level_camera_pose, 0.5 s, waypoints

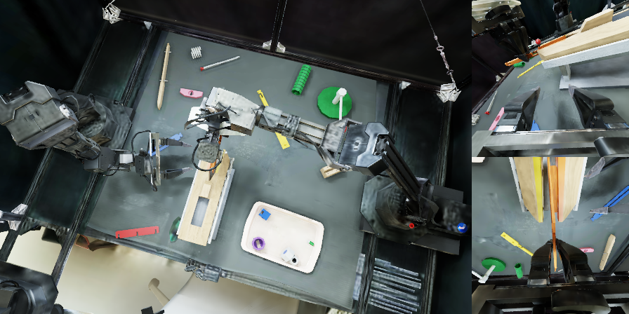R -41 815 286, 1 100 0, -97 1 26, 5. L -142 868 226, 97 23 8, -1 37 -93, 61. Camera 936, 0 97 25, 100 0 0
R490704322501600500403501526005 L465717307597523508499537407061

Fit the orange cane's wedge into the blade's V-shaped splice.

R490705321501600501404501527000 L464717307597523507498537407061
